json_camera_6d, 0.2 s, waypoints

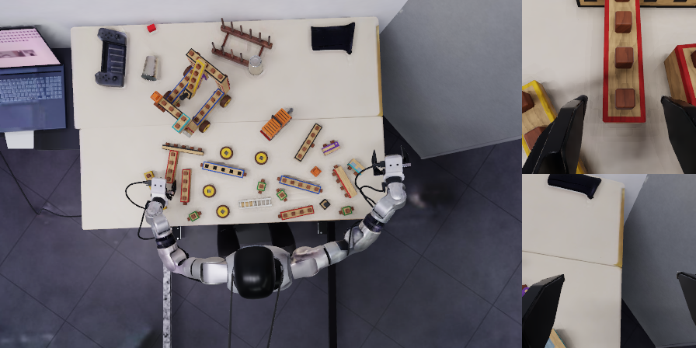R 423 -76 1271, 1 -86 50, 97 -12 -23, 83. L -357 27 1461, 11 -67 74, 99 15 -1, 52. Camera 1505, 0 -5 -100
{"right": {"position": [0.423, -0.076, 1.271], "rotation": [-0.258, -0.489, -0.833, 0.966, -0.123, -0.227], "gripper": 0.083}, "left": {"position": [-0.357, 0.027, 1.461], "rotation": [0.107, -0.729, -0.676, 0.988, 0.151, -0.007], "gripper": 0.052}}

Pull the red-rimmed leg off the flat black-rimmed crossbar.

{"right": {"position": [0.423, -0.076, 1.271], "rotation": [-0.258, -0.489, -0.834, 0.966, -0.123, -0.227], "gripper": 0.083}, "left": {"position": [-0.355, 0.015, 1.479], "rotation": [0.105, -0.737, -0.668, 0.989, 0.151, -0.011], "gripper": 0.051}}
